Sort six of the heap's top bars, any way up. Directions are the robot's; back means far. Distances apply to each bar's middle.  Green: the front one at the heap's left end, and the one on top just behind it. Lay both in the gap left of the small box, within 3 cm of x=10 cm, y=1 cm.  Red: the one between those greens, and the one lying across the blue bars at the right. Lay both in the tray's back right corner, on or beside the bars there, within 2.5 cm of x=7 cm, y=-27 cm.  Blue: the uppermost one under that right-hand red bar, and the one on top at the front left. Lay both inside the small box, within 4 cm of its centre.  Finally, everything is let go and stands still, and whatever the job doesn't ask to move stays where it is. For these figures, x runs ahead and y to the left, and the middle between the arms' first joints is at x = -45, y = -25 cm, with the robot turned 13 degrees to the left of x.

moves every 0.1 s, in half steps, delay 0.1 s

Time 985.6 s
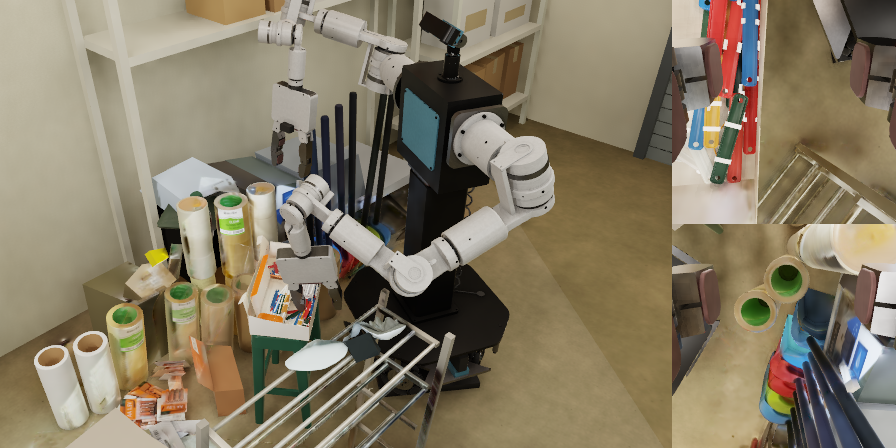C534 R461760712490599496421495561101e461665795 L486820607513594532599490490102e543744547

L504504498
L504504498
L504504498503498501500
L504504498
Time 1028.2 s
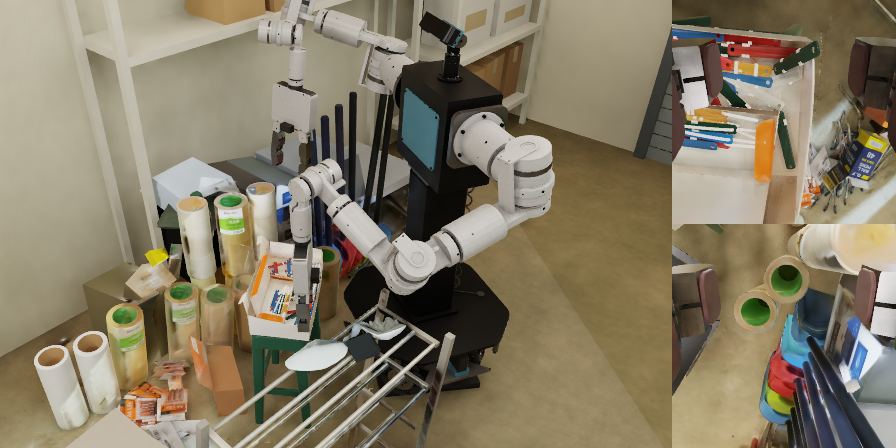C534 R461760712490599496421495561101e461665795 L477809585501599511493511401101e539732535

hold
hold
hold
hold
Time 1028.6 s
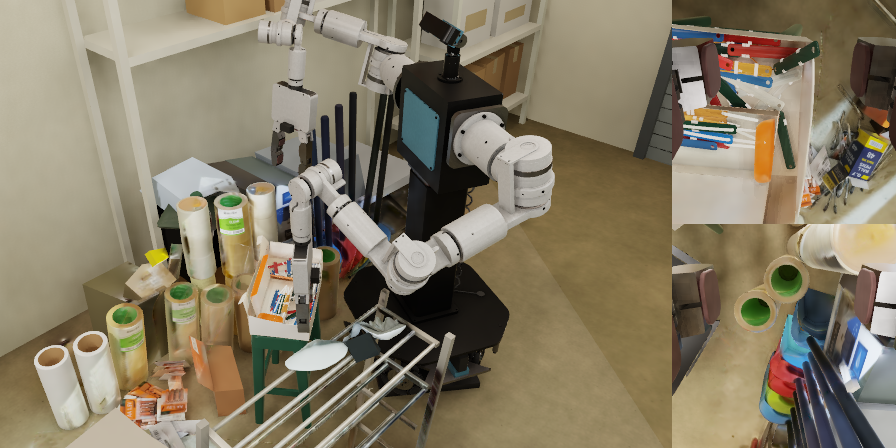C534 R461760712490599496421495561101e461665795 L477809585501599511493511401101e539732535

hold
hold
hold
hold
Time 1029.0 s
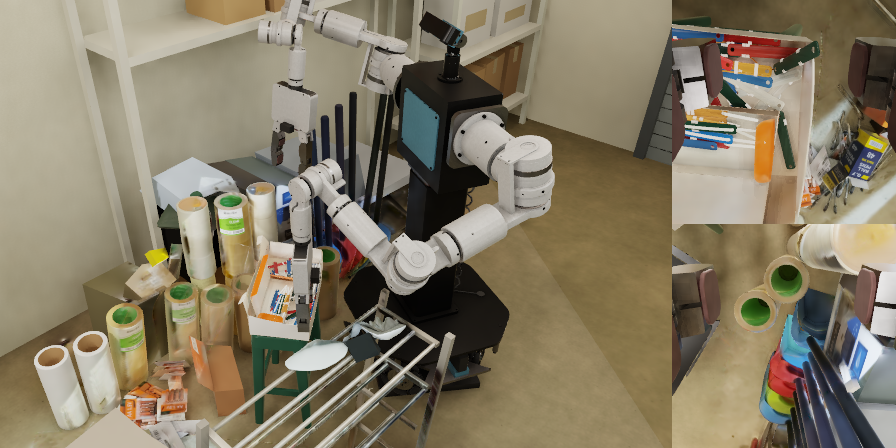C534 R461760712490599496421495561101e461665795 L477809585501599511493511401101e539732535

hold
hold
hold
hold
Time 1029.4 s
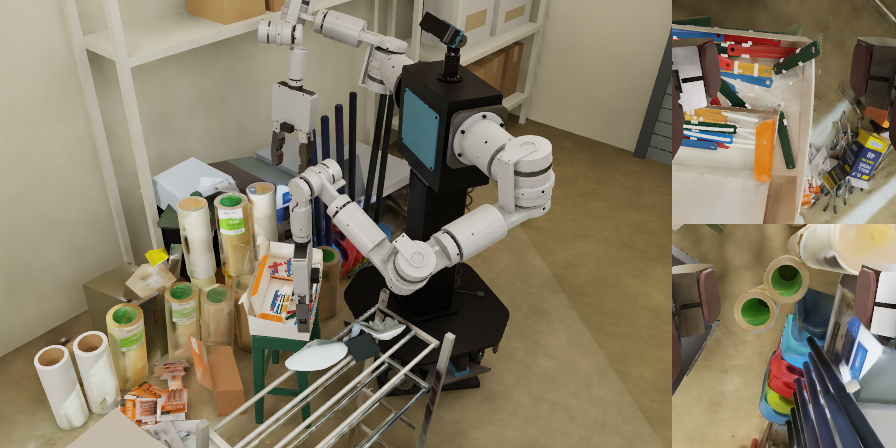C534 R461760712490599496421495561101e461665795 L477809585501599511493511401101e539732535

hold
hold
hold
hold
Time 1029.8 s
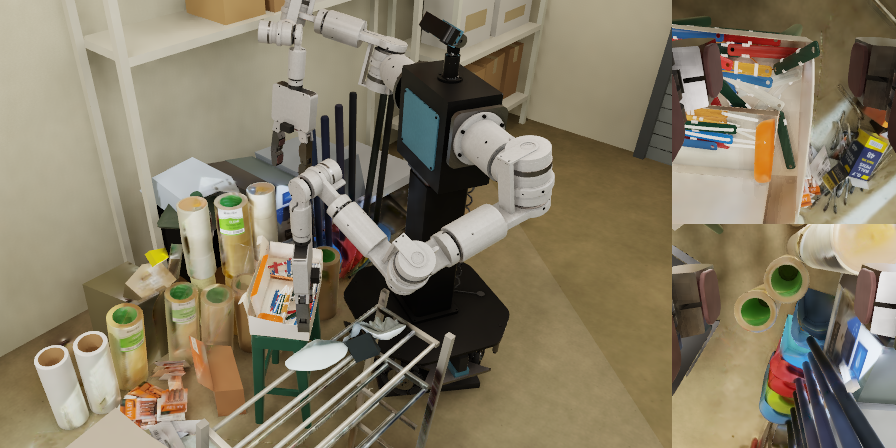C534 R461760712490599496421495561101e461665795 L477809585501599511493511401101e539732535

L492508493496500500500
L483514488493500499500
L482516486491500500500
L482514486490500502500e493508528
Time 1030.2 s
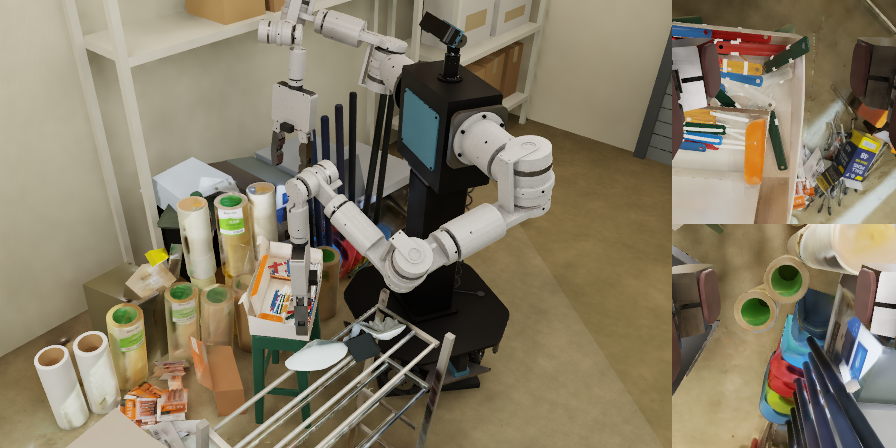C534 R461760712490599496421495561101e461665795 L475811583502600508494508401102e538731536

L485514487492500502500e494512529
L491518495493500499500
L490520493491500500500
L491518495491500500500
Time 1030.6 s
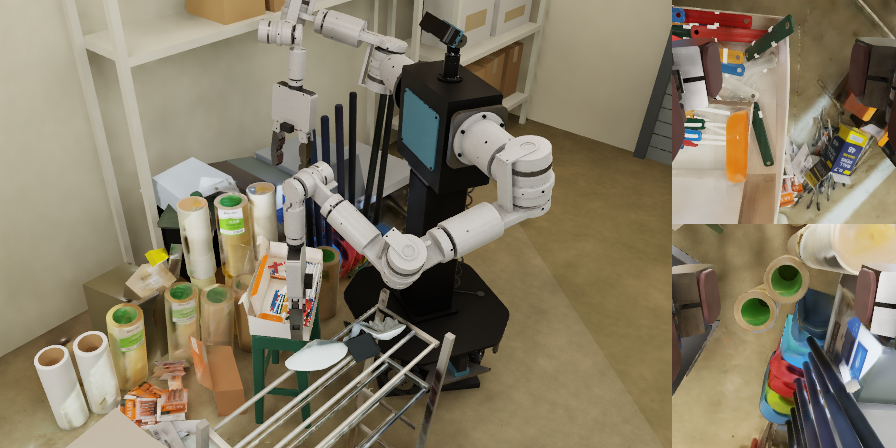C534 R461760712490599496421495561101e461665795 L472814580501600501494501400101e537733541

L493518494491500500500e497516532
L493516494492500502500e499522536
L498516501494500501500
L498510501
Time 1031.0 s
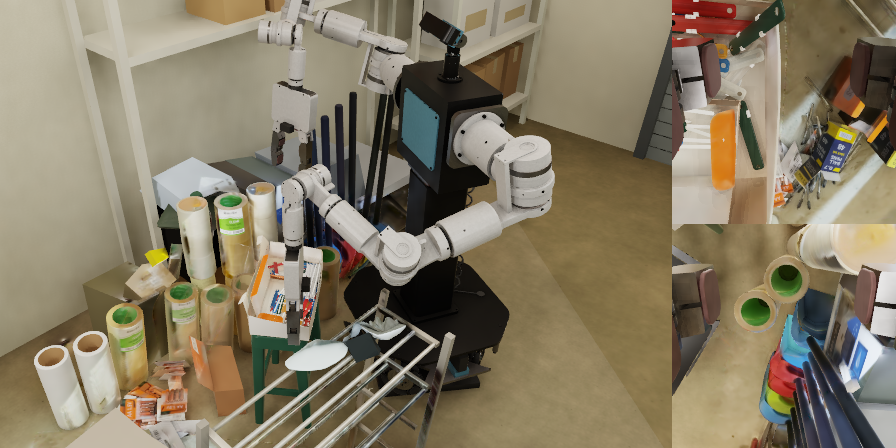C534 R461760712490599496421495561101e461665795 L470818579500600495494495400102e536735546

L499510498
L499510498e503514516
L500512500497500499500e503516521
L502512504
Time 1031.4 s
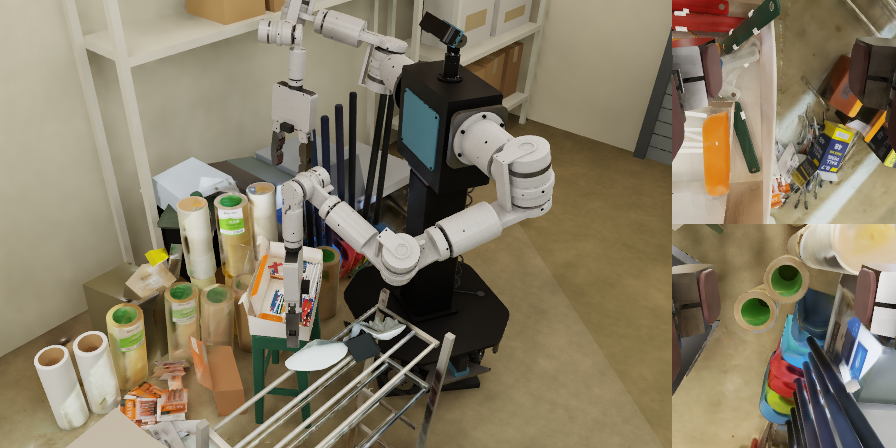C534 R461760712490599496421495561101e461665795 L469820578500600493494493400101e536736548

L502510499
L501508497
L501508497
L502508499e504512514
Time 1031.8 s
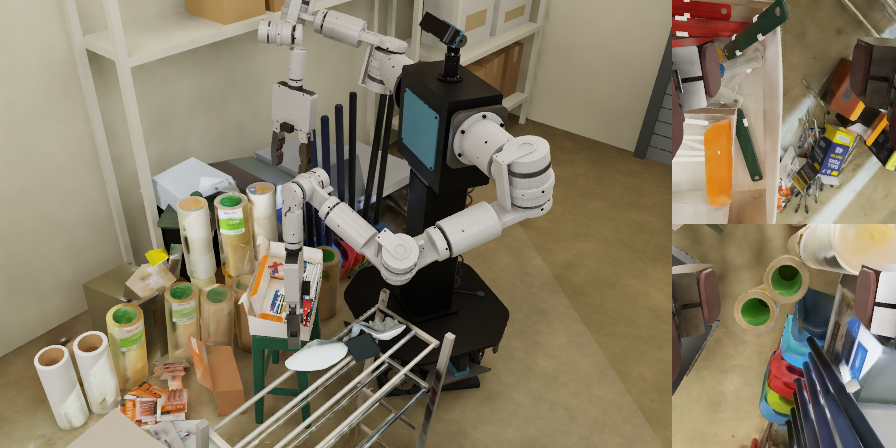C534 R461760712490599496421495561101e461665795 L470821579500600493494493400102e537738550

L500506500498502501500e505514515
L502506504
L501506502
L499506498
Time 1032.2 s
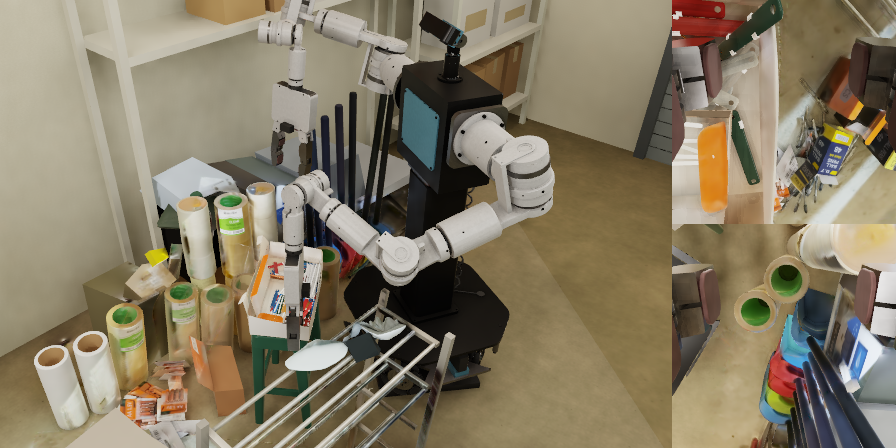C534 R461760712490599496421495561101e461665795 L470823578500600492493492401101e537740551

L499506498
L502504499
L502504499497500499500
L500506500
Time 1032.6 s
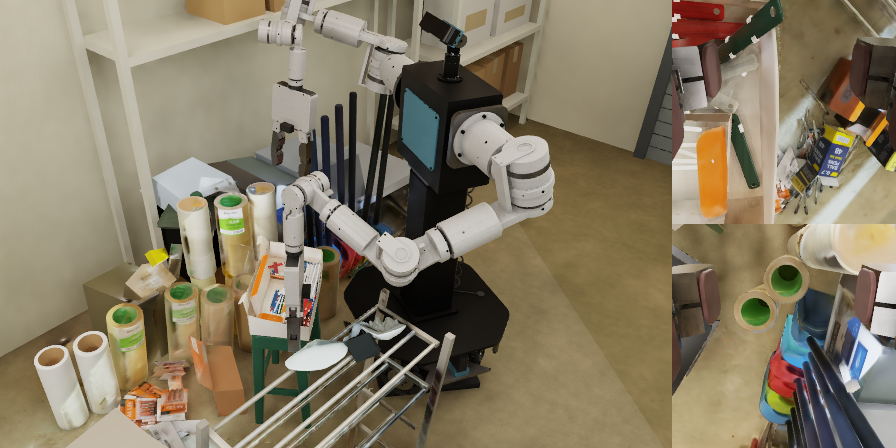C534 R461760712490599496421495561101e461665795 L470824578500600492493492401102e538740552

L500506500
L499504498
L499504498
L499504498e504508509
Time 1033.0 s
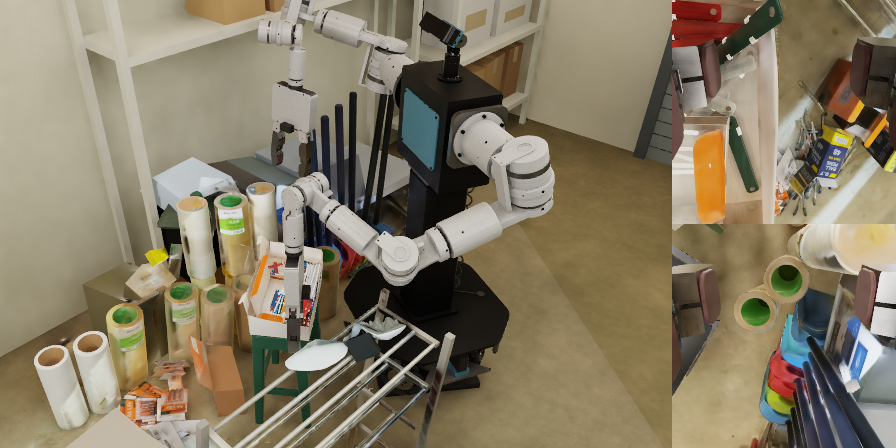C534 R461760712490599496421495561101e461665795 L470825578500600491493491401101e538740552

Le502508510
L502502504
hold
hold
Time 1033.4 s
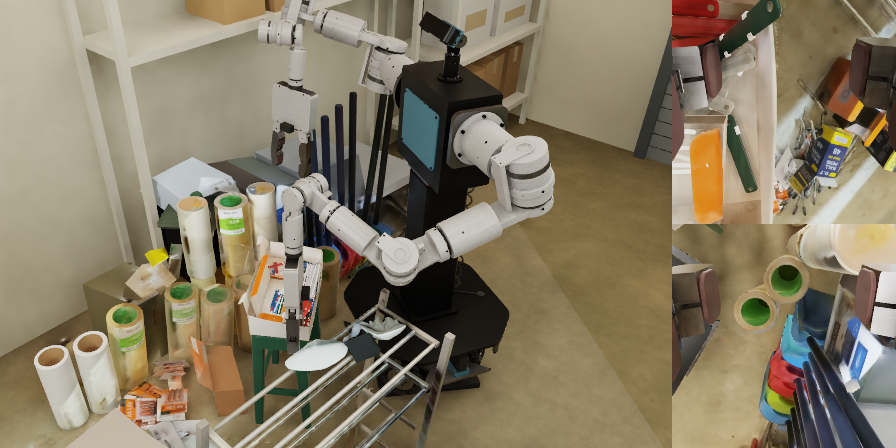C534 R461760712490599496421495561101e461665795 L469825578500600491493491401101e538741553

hold
hold
hold
hold
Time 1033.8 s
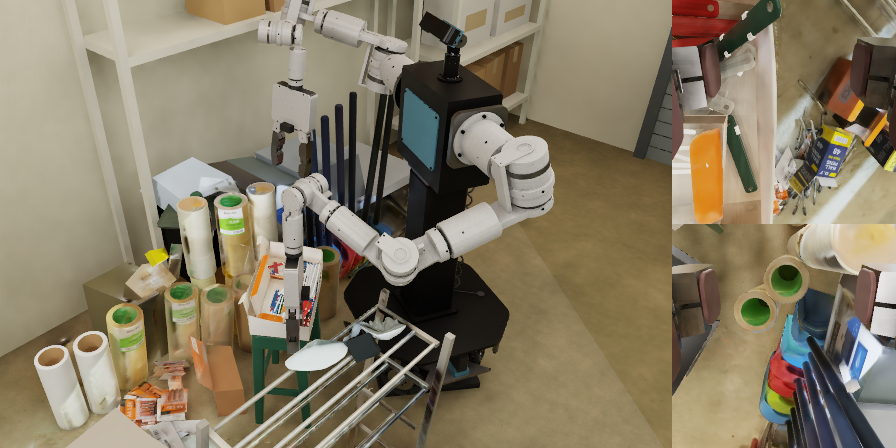C534 R461760712490599496421495561101e461665795 L469825578500600491493491401101e538741553

hold
hold
hold
hold
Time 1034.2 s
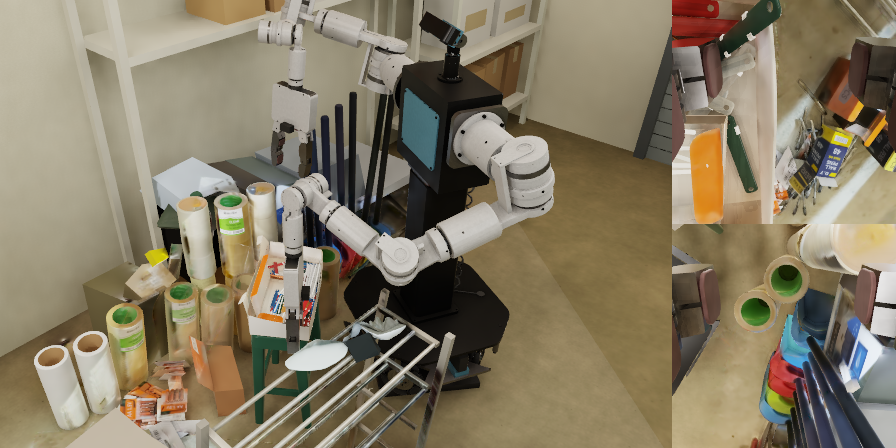C534 R461760712490599496421495561101e461665795 L469825578500600491493491401101e538741553

hold
hold
hold
hold
